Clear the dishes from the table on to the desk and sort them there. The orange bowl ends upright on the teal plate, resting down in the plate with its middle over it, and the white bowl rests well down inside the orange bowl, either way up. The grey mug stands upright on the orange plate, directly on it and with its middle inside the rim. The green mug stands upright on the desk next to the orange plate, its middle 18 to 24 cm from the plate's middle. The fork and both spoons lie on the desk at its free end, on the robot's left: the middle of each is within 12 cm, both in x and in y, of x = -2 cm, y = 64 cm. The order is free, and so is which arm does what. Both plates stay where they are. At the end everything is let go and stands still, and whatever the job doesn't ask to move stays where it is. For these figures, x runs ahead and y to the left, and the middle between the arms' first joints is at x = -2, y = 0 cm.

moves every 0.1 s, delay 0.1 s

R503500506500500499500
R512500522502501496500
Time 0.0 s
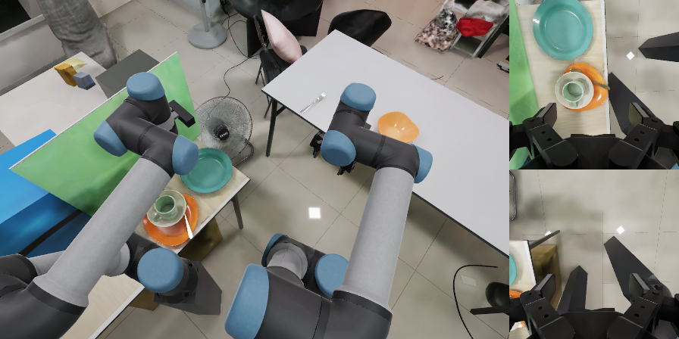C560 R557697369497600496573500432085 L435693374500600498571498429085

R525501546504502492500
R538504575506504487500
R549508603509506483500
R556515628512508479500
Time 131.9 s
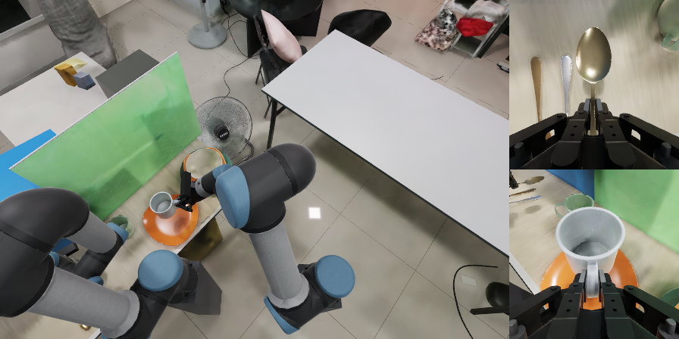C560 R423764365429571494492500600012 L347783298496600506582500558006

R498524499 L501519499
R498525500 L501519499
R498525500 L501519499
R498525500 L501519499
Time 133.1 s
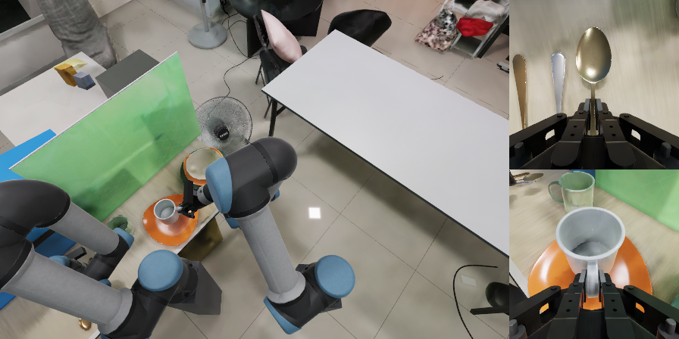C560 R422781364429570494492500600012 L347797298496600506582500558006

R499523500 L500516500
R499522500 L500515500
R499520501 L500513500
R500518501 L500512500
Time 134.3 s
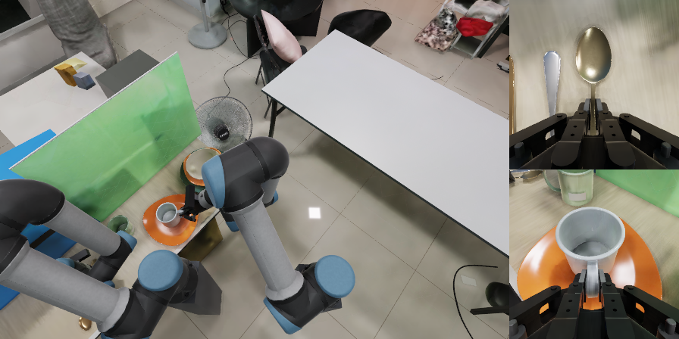C560 R422789364429570494492500600016 L347803298496600506582500558008

R506496501500500499514 L500490499500500500511
R511491502 L500481499
R517482503 L500473500500500500512
R521474504 L500468499500500500512
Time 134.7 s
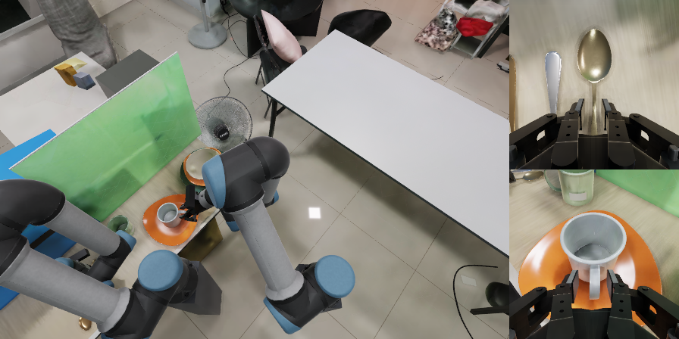C560 R423789364430571494492500600034 L347802298496600506582500558022

R518463503500500500517 L501465499500500500527
R514455503500500500517 L501463499500500500527
R509449502500500500531 L501461499500500500534
R505445502500500500531 L501461499500500500530
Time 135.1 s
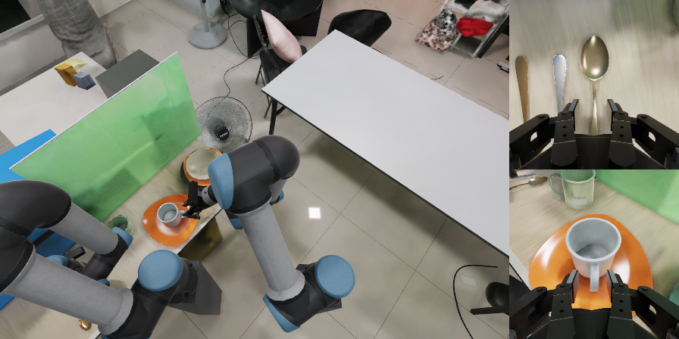C560 R427781364430571494491500600040 L346794299496600506582500558038

R503444501500500500532 L501461499500500500536
R502445501500500500528 L502461499500500500529
R502452501500500500522 L502466499500500500528
R502459501500500500520 L502471499500500500522
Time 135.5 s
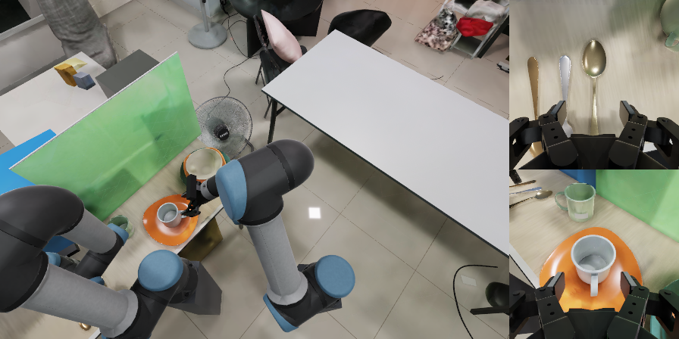C560 R427768365430571494491500600071 L347785299496600506582500558068

R502472501500500500509 L501480499500500500513
R502482501500501500506 L500487499500500500507
R501490501 L500492499
R501495501 L499496500
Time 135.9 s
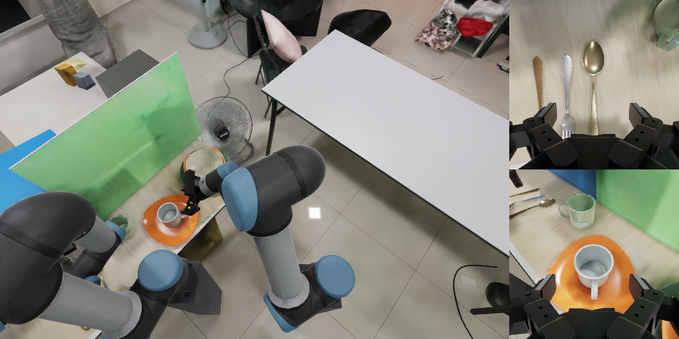C560 R427760364430571494491500600085 L347779298497600506582499558085

R501498502 L499497500
R501499501
R501500501
R501500501
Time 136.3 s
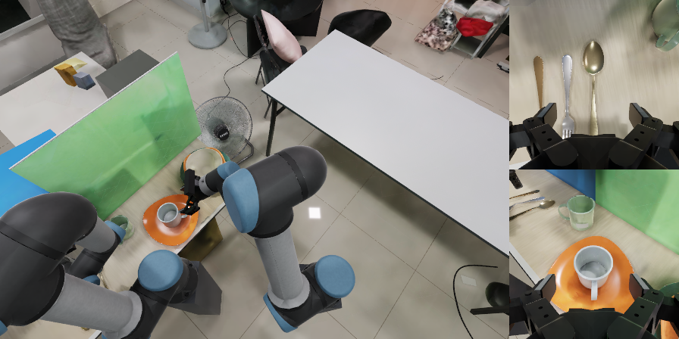C560 R427759365430571494492500600085 L347779298497600506582499558085

hold
R501500501
R501500501
hold
